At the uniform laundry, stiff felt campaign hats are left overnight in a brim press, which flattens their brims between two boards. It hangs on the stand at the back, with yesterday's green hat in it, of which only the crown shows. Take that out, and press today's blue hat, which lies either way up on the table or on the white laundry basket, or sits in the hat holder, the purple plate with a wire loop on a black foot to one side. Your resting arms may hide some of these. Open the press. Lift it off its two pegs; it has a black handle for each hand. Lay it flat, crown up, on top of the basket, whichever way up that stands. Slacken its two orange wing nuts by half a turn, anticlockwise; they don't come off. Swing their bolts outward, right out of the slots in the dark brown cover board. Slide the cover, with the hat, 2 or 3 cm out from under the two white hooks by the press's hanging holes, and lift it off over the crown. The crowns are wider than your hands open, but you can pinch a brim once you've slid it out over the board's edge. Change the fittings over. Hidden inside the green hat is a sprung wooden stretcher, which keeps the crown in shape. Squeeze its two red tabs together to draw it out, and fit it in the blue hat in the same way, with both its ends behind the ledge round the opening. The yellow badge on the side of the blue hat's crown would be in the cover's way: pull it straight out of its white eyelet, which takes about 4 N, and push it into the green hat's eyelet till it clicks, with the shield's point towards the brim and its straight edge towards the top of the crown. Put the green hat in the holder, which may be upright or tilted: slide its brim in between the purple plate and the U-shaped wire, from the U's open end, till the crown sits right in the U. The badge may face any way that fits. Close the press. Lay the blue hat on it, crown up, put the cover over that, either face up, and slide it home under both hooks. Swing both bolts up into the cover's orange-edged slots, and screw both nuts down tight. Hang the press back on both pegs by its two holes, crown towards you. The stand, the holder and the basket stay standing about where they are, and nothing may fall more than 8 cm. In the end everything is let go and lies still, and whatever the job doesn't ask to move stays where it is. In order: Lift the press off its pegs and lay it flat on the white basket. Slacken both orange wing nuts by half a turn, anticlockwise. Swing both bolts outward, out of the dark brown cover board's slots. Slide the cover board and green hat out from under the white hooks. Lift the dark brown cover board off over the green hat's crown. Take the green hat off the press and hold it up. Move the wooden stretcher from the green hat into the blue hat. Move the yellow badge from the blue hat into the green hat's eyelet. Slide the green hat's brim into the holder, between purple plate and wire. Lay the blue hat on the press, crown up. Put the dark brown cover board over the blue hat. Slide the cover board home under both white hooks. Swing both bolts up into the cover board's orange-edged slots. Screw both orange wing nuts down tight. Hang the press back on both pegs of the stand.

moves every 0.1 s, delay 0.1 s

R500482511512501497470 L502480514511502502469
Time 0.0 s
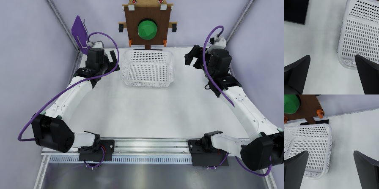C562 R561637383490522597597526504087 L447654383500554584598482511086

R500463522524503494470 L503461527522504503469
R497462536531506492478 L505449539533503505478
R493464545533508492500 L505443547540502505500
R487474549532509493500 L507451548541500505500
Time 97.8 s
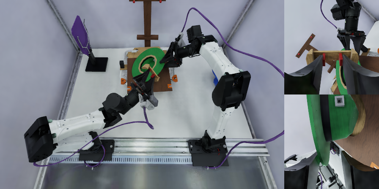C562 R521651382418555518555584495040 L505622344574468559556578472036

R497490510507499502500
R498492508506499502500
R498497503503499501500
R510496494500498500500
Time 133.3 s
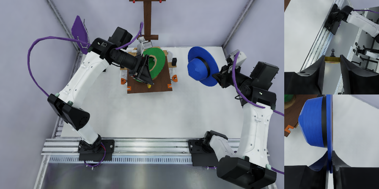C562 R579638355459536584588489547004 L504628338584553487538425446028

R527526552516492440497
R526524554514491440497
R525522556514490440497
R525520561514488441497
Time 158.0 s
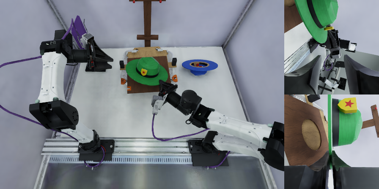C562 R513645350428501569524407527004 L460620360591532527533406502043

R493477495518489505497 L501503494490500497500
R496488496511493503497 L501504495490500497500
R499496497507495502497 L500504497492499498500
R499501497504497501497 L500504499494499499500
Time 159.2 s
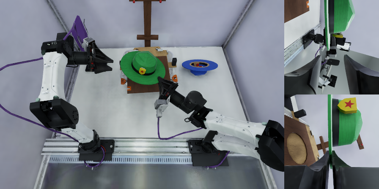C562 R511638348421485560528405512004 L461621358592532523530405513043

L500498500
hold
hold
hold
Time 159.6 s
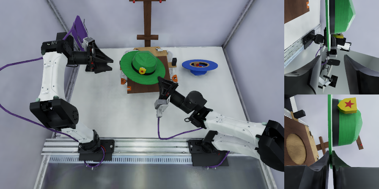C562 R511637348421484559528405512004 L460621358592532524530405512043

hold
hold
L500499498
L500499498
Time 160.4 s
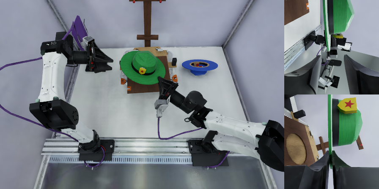C562 R511637348421484559528405512004 L460621358592532524530405510043

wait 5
L505506506500499501492
L509511512501499501492
L514513513501499501494
L517512513
L518509511
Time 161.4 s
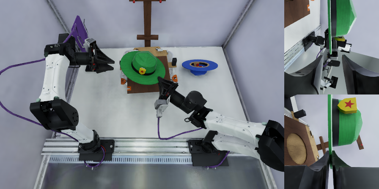C562 R511638348421485559528405512004 L462624360592531524529405512036

L517506510502499502500
L516505511502498503500
L517506511502497503500
L517508509501498504500
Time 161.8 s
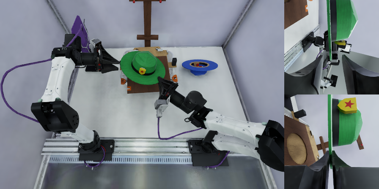C562 R511638348421485559528405513004 L467625361593529523527404511036

L516508507501498504500
L511505508501498504500
L506505507501497504500
L503504507502497504500
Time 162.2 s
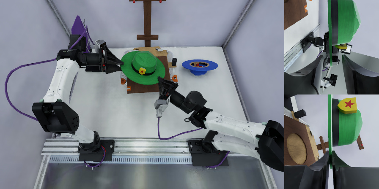C562 R511638348421485559528405513004 L471627361593530522528405512036

L502504506502497504500
L502503505502498504500
L502503505502498503500
L502502504501498503500
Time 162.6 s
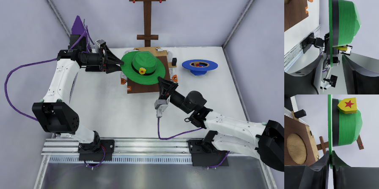C562 R511638348421485559528405513004 L471628362592531523529405512036

L502501504
L501500502
hold
hold
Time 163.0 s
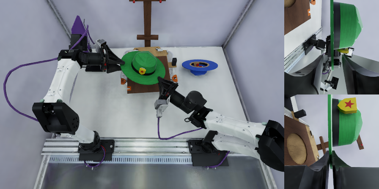C562 R511638348421485559528405513004 L472628363591533524531406512036

L500499500501501500464
L500498500501501499464
L500498499501501499477
hold
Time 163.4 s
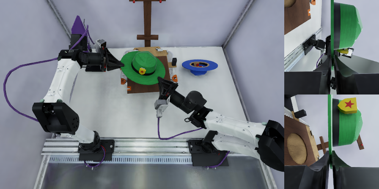C562 R511638348421485559528405513004 L472628363591533524531406513004

hold
hold
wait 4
R500499500500500500537
R500499500500500500537
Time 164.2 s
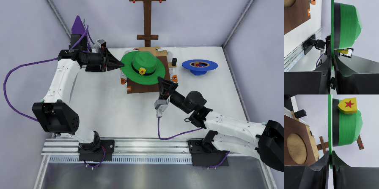C562 R511638348421485559528405513006 L472628363591533524530406513004

R500499500500500500531
hold
L500498500497499499497
L501498500497499499497
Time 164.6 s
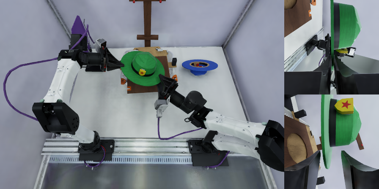C562 R511638348421485559528405513040 L472629363591533524531405509004

L501498500497499499497
R499501500 L501498500497499499497
R499502500499499500500
R509508493498499499500
R518513486496500498500
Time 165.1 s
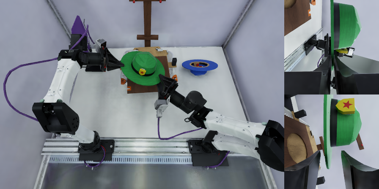C562 R511638348421485559528405512040 L472628363591533524531406511004

R535517478492502503500 L499500502502500501497
R544520475487504507500 L499501503504500502497
R541521489477508518500 L495507515515498507497
R534522504468512527500 L491512528525496513497
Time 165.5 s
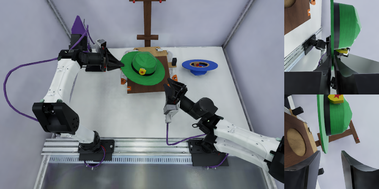C562 R522636341423479561535407512040 L472628363591533524531406512004

R526528516462514533500 L484516543538492520497
R524535520459515535500 L479518554546489525497
R527534519462516538500 L472512560550486528497
R528532518464517540500 L467505562551484529497
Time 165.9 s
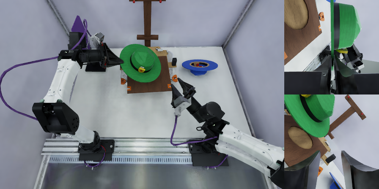C562 R532637344439476576564428528040 L470631372586535538542410486004

R529534519467518540500 L459491562551482529497
R531534521469519541500 L452480562551479529497
R532536525470521541500 L444468558551476530497
R533538528471523541500 L438461554550474530497
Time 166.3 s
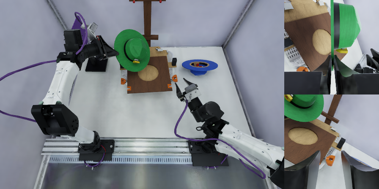C562 R540642349461479590589467531040 L461628386572530563563435459004

R532537531473525541500 L431454548549471530497
R531533533475526541500 L425449544548468530497
R530525538478529542500 L422448538546465531497
R529521540481530542500 L419445533544463531497
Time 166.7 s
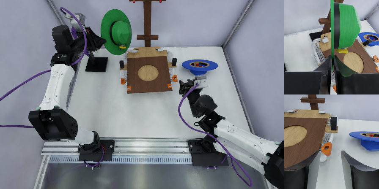C562 R549654358490496599599506510040 L445617398551513585584472454004

R527524542484532542500 L423446526541462530497
R527529542486533541500 L426446520538462528497
R527534541488534541500 L434457514531467522497
R528535538490535541500 L440465509524472516497
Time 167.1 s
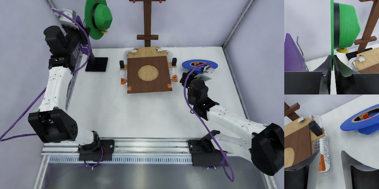C562 R557660372519514597588541477040 L429606405526492596596507474004

R527532532494535541500 L447478506516479508497
R526530526497535541500 L453491505509485503497
R525526515501534539500 L464500505505488501497
R524523507504533538500 L474505506502490501497
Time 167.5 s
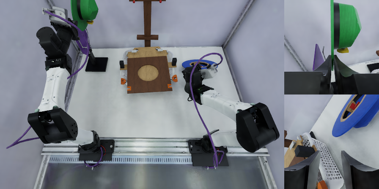C562 R564668384539532586554568450040 L417598405514479597598518490004

R521517498505528532500 L483507507501492501497
R519512495505525527500 L486508507501493500497
R515508495504519519500 L486508507501493500497
R512505496502514512500 L486508507501493501497
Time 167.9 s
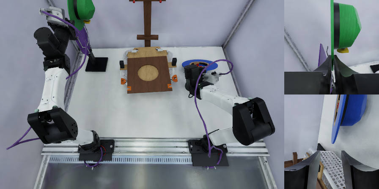C562 R569672385547541578517582446040 L415598405513478597598518491004

R510504497500510506500 L486507507501493500497
R508504497499507502500 L488505505501494500497
R507503498498505500500 L491500501501496500497
R506503498498504498500 L495497499501497501497
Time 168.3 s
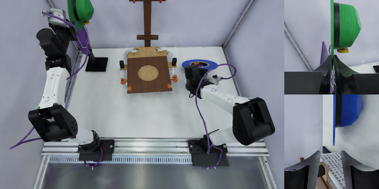C562 R570672384549544576505585448040 L413601407508479597598517495004

R507503498497504498500 L498495498
R506503498498503498500 L501496498
R504503499498502498500 L502497498
R503503498 L503497498
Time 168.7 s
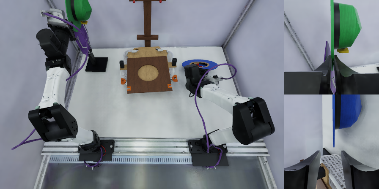C562 R571672384551544574504585447040 L411601408506478597598518498004

R501503499 L503497499
L503497499
L503497499
L503497499
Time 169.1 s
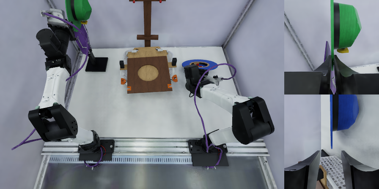C562 R572673384552544573505584446040 L411601408506478597598518498004

L502497499
L502497499
L501497498
L502497499
L501497499
L501497499
L500496498
L501496498
L501496499
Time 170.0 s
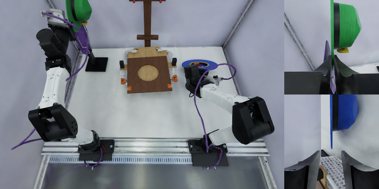C562 R572673384552544573505584446040 L411601408506479598598518498004

L501495499
L500496499
L500498499
hold
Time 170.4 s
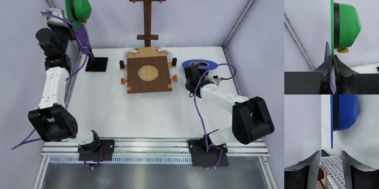C562 R572673384552544573505584446040 L411600407506478597598518498004

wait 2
L500502501
L496504499501501499497
L492507498501502498497
L488511497501502497497
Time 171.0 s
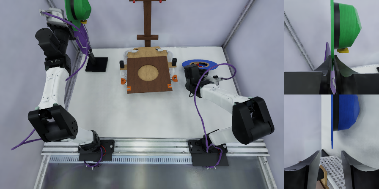C562 R572673384552544573505584446040 L411599407506478597598518498004

L485516497501502495497
L486523498500502492497
L490525500500502490497
L491527501500501490497
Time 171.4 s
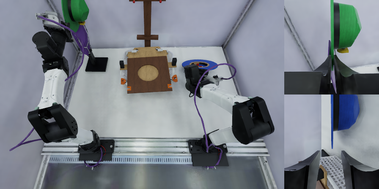C562 R572673384552544573505584446040 L407602406507476597599516497004

L491529501500500490497
L491531502500500490497
L491533502500500490497
L491534503499500491497
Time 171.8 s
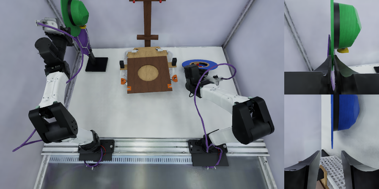C562 R572673384552544573505584446040 L405608405505476597600509497004

L490536504498500491497
L492531505497500493497
L494527505497500495497
L495523505497500496497
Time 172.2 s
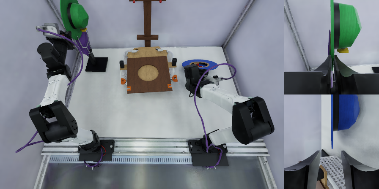C562 R572673384552544573505584446040 L404612405504475597600504497004

L495522505497500496497
L495522505497500496497
L495523505496500496497
L496522505496500497497
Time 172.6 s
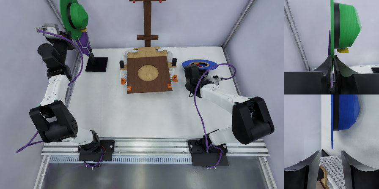C562 R572673384552544573505584446040 L404612405504474596600503497004

L497516504497500498497
L498506502
hold
L500495499
